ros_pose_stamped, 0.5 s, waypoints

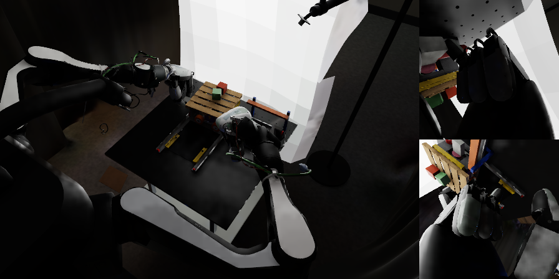R 386 -170 133, -25 23 -94, -68 -74 0, 52, tips 35 109 72, 37 33 78, 23 74 6, 39 72 -7, 54 70 -19. L 563 131 44, 0 -73 -68, 100 6 -6, 27, tips 35 -100 74, 36 -47 76, 19 -74 13, 34 -73 -1, 49 -73 -14. Camera -164 -429 899, 55 34 -77, 53 -85 0
right_pose: {position: {x: 0.3865, y: -0.1696, z: 0.1325}, orientation: {x: -0.918, y: 0.356, z: 0.161, w: 0.064}}
right_gripper: {position: 0.0525}
right_thumb: {thumb_x: 0.0351, thumb_y: 0.1089, thumb_z: 0.0717}
right_index: {index_x: 0.0370, index_y: 0.0328, index_z: 0.0780}
right_middle: {middle_x: 0.0231, middle_y: 0.0743, middle_z: 0.0058}
right_ring: {ring_x: 0.0387, ring_y: 0.0724, ring_z: -0.0069}
right_little: {little_x: 0.0542, little_y: 0.0705, little_z: -0.0194}
left_pose: {position: {x: 0.5631, y: 0.1315, z: 0.0442}, orientation: {x: 0.619, y: 0.677, z: -0.293, w: 0.270}}
left_gripper: {position: 0.0267}
left_thumb: {thumb_x: 0.0355, thumb_y: -0.1002, thumb_z: 0.0741}
left_index: {index_x: 0.0357, index_y: -0.0470, index_z: 0.0764}
left_middle: {middle_x: 0.0193, middle_y: -0.0736, middle_z: 0.0134}
left_ring: {ring_x: 0.0340, ring_y: -0.0732, ring_z: -0.0006}
left_little: {little_x: 0.0486, little_y: -0.0729, little_z: -0.0143}

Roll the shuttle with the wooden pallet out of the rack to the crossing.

right_pose: {position: {x: 0.3863, y: -0.1697, z: 0.1328}, orientation: {x: -0.918, y: 0.357, z: 0.160, w: 0.064}}
right_gripper: {position: 0.0561}
right_thumb: {thumb_x: 0.0352, thumb_y: 0.1074, thumb_z: 0.0717}
right_index: {index_x: 0.0371, index_y: 0.0329, index_z: 0.0779}
left_pose: {position: {x: 0.5748, y: 0.1330, z: 0.0452}, orientation: {x: 0.644, y: 0.652, z: -0.306, w: 0.258}}
left_gripper: {position: 0.0000}
left_thumb: {thumb_x: 0.0355, thumb_y: -0.1001, thumb_z: 0.0740}
left_index: {index_x: 0.0357, index_y: -0.0471, index_z: 0.0764}
left_little: {little_x: 0.0485, little_y: -0.0729, little_z: -0.0144}
